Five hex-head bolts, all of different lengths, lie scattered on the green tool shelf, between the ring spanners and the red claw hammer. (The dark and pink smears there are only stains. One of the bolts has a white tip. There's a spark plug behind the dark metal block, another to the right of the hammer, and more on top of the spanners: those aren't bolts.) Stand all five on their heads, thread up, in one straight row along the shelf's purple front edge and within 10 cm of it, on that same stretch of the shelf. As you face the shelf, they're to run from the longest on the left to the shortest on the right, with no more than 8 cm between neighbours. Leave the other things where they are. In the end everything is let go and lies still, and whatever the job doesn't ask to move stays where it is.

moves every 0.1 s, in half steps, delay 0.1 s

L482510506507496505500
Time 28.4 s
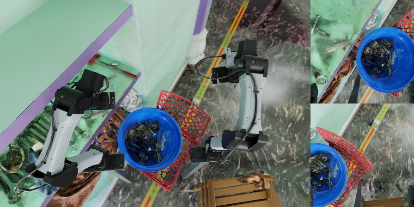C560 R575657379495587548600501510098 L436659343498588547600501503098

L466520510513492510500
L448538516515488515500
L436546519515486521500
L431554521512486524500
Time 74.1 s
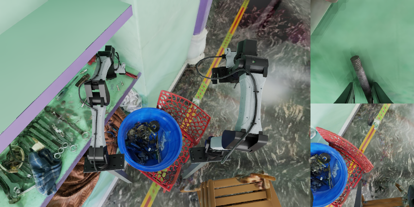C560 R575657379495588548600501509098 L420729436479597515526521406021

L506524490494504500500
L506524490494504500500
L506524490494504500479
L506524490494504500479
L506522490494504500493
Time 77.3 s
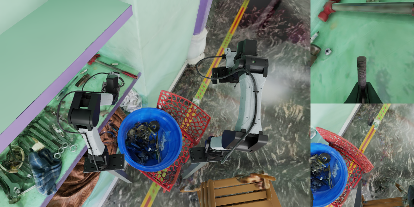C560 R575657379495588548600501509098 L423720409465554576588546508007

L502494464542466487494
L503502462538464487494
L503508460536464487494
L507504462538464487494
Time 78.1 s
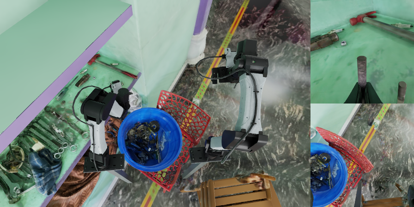C560 R575657379495588548600501509098 L429723400446524581584521550007

L512492481535468488494
L512490487530472491494
L510492491525476491494
L509494493520482493494
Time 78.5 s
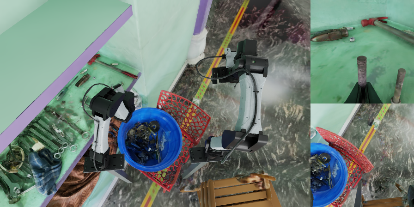C560 R575657379495588548600501509098 L431726397436516575577510563007

L508496497518488494494
L506496496510492497494
L504498495504496500494
L504496495502500501494
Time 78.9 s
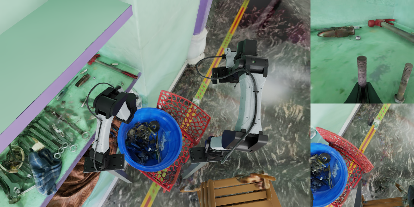C560 R575657379495588548600501509098 L431728395432513572573505568007

L504500495499502502494
L504500495
L504500495
L504498495
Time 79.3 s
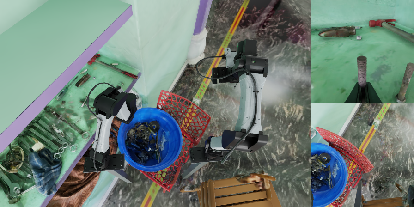C560 R575657379495588548600501509098 L431728395432513572573505569007

L504498495
L505498498
L505498498
L505498498
L505498498
L505498498
L505498498
L503498497
L503498497
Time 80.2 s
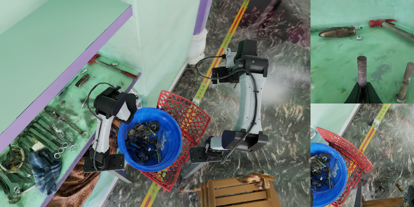C560 R575657379495588548600501509098 L431728395432513572573505568007

hold
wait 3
L503498499500500500532
L502498501500500500532
L501498503501500498520
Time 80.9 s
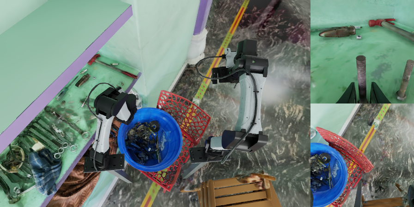C560 R575657379495588548600501509098 L431728394432513572573506568028

L498496504
L498494504
L498492504
L509478499507502494500
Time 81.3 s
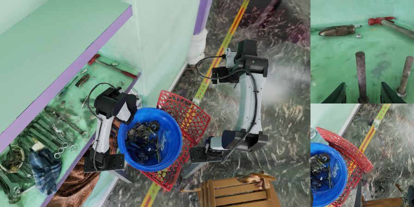C560 R575657379495588548600501509098 L431729394432513572573508568038

L517464496507504492500
L514462482500516489500
L505466472495524485500
L495478470486530486500
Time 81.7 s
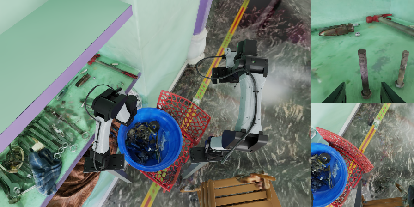C560 R575657379495588548600501509098 L432727390436517575577512563038

L491486479482534486500
L484486487481536483500
L471486490478536485500
L466486495478540485500
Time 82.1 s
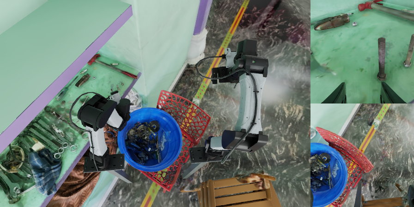C560 R575657379495588548600501509098 L428726383449532580586517548038

L462484497476542486500
L459468511477544486500
L455448525483546489500
L452442528487548490500
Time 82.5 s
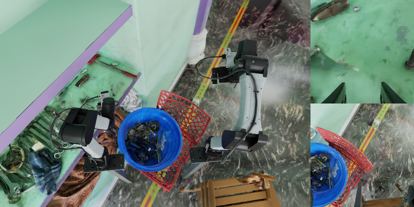C560 R575657379495588548600501509098 L416725379463550578593519532038

L449438529489548491500
L474442532499540493500
L469444528498540495500
L454452518491540496500
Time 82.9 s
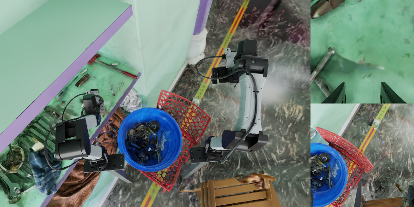C560 R575657379495588548600501509098 L405722378478564574598516515038

L454448518498530499500
L452440522504534502500
L443450511496536500500
L438452509497532501500
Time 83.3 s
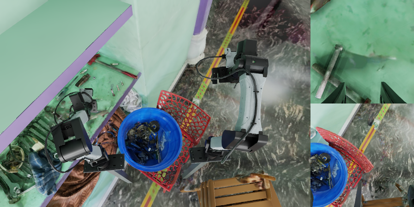C560 R575657379495588548600501509098 L397721376490573568599513500038

L443458511500532504500
L454466507500530504500
L452470506502526505500
L462468513507520505500
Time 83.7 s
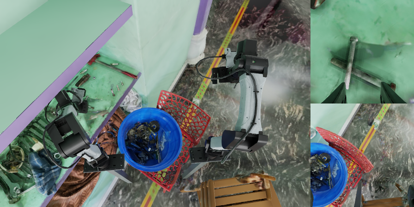C560 R575657379495588548600501509098 L388719374500579562599511487038

L469476513507516505500
L473482513507514503500
L471486512507510503500
L478486511506506502500
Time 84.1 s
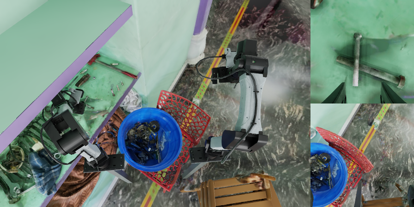C560 R575657379495588548600501509098 L385719373504580561597511479038

L485484509506502500500
L488486508504500500500
L491490505
L492492503503498497500
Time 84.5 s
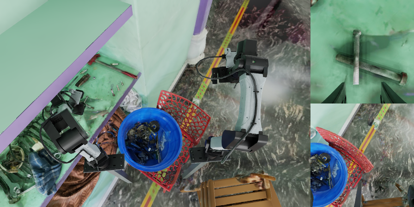C560 R575657379495588548600501509098 L385720373505580560597512477038

L492492503
L492492503
L491492505
L491492505
L492492503
L491492505
L491492505
L491492505
L491492505
L491492505
L493490506
L493490506
L493490506
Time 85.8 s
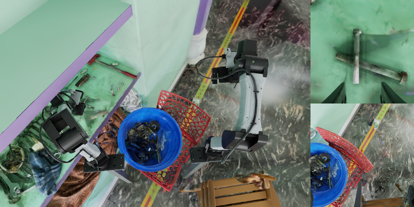C560 R575657379495588548600501509098 L385721373505580560597510477038

L493490506
L493490506
L493490506
L493490506
L493490506
L493490508
L495490507
L496494505
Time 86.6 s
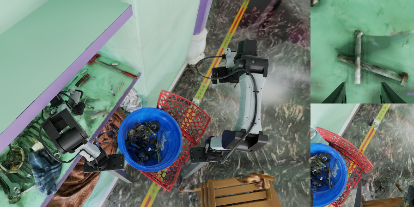C560 R575657379495588548600501509098 L384720373505579561597511478038

L497496503
L498496504
L498496504
L499496502
L494512510499498502489
L491522518499496502489
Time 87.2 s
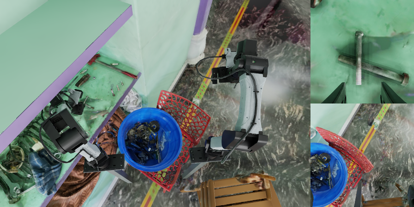C560 R575657379495588548600501509098 L384720373505579561597511478035

L490526520499496502495
L491524516
L494520515
L497520512
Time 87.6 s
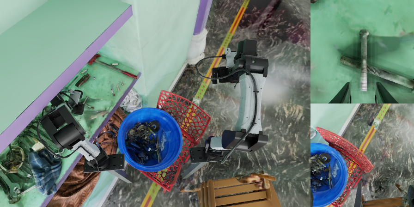C560 R575657379495588548600501509098 L382724375505579561597510479028

L500520511
L501516507
L504518506
L503518508
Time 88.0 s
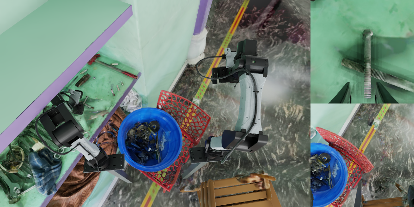C560 R575657379495588548600501509098 L381726377504579561597511480028

L506518507
L507514503
L506506500497502501500
L506504500
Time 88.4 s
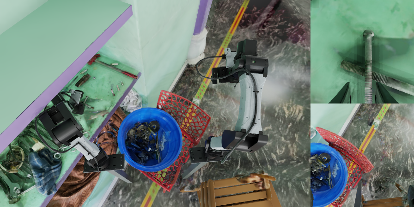C560 R575657379495588548600501509098 L381728377504579561597511480028

L506504500
L506504500
L506504500
L506504500
L506504500
L504504500
L503504499
L501504498
L501504498
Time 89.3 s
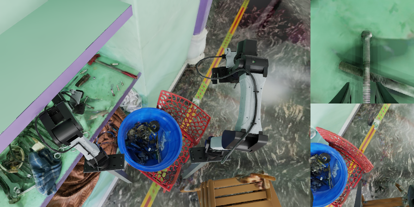C560 R575657379495588548600501509098 L382728378504579561597511479028

L501504498
L503504499
L503504499
hold
hold
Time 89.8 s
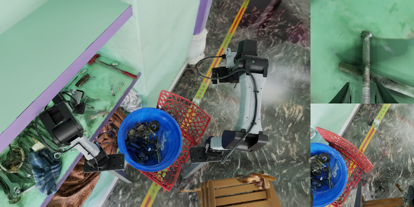C560 R575657379495588548600501509098 L382728378504579561597511479028

hold
L501502498500500500472
L501502498500500500472
L501502498500500500492
L501502498501500498494
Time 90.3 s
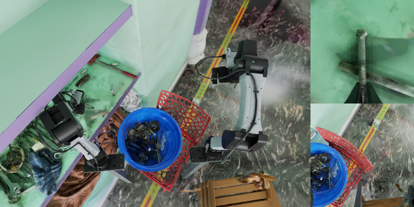C560 R575657379495588548600501509098 L382728378504579561597511479007

L501502498501500498494
L501502498500500500494
L503480499502496505494
L503460499504492510494
L521432511509482519494
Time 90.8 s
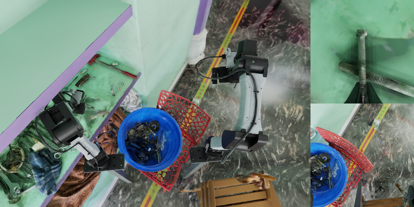C560 R575657379495588548600501509098 L382728378503580560597512479007

L536408523514472525494
L549398544517468516494
L544400555519464506494
L543428552512468492494
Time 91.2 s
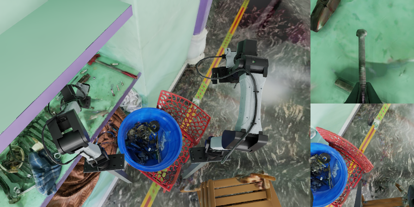C560 R575657379495588548600501509098 L392716383492576564596523485007

L543438552508472486494
L548446552507474483494
L527460539507480488494
L533470535504482484494
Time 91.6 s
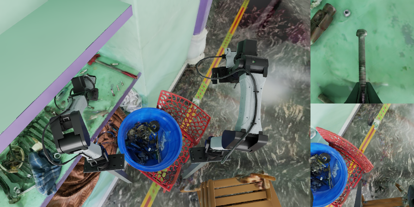C560 R575657379495588548600501509098 L403710390492576564598517492007

L544472535499484482494
L561466547498486478494
L540464540502488484494
L542468535501488481494
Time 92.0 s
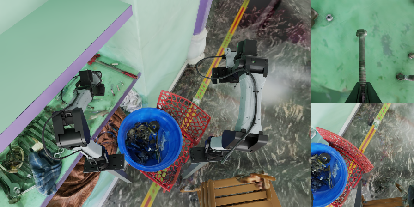C560 R575657379495588548600501509098 L412708395497580560600508495007

L554474533496490477494
L571472538496494472494
L578474536492490471494
L581476533487490469494
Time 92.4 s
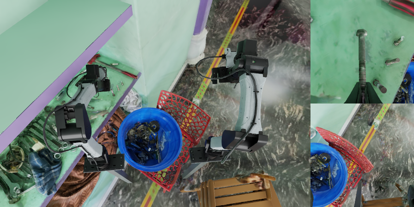C560 R575657379495588548600501509098 L422707399503583555600498497007

L576478531488488471494
L576480527484486470494
L580484520479484468494
L561484521485486472494
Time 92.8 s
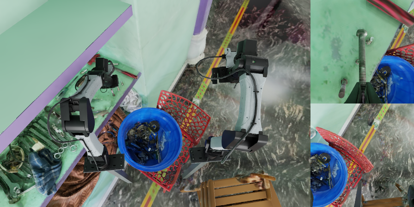C560 R575657379495588548600501509098 L434707401513589544599485501007

L560486516483484473494
L563488509475482472494
L569490507469480470494
L568492504467478469494
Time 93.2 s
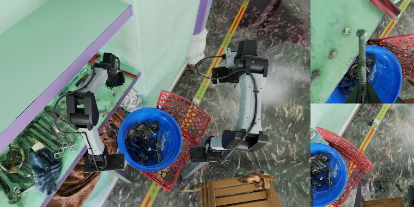C560 R575657379495588548600501509098 L444708402521593530596475510007

L556492499466474471494
L548492498468472474494
L538492496468470474494
L530492495467468476494
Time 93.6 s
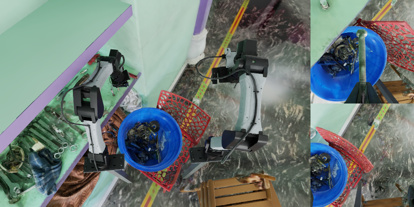C560 R575657379495588548600501509098 L452709400530595512591468526007

L519492495466466477494
L510490497468464478494
L501490498467464480494
L493488497467462480494
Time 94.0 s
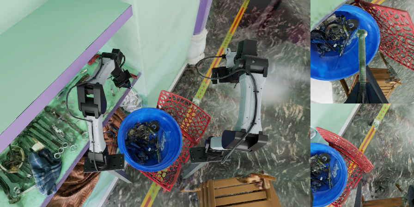C560 R575657379495588548600501509098 L456709397537593497583468545007

L482488501469458481494
L478488500469458481494
L471488501468456483494
L465488501468456483494
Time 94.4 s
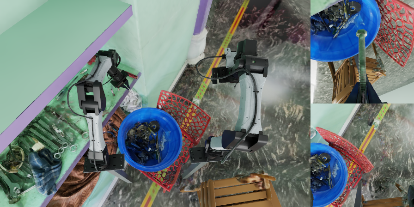C560 R575657379495588548600501509098 L453709395545588487571473565007

L457490500470454483494
L451492497470454483494
L445492492472454484494
L442496489472454484494
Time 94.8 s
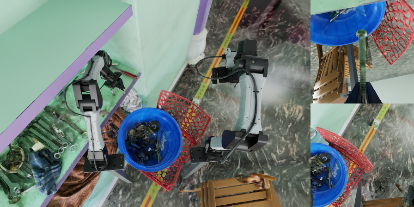C560 R575657379495588548600501509098 L446709393554582483554481582007

L433486485478452485494
L426480480482452486494
L442472483489460489494
L443472485495464491494
